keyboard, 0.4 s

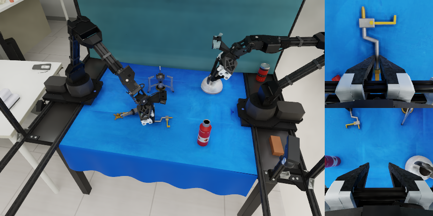R 222 571 788, -55 83 10, 18 0 98, 42. L -51 774 704, 35 94 1, 1 1 -100, 7. Camera 792, -1 70 71, 100 1 0

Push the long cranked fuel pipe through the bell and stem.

L> a1 r29 w1 x7
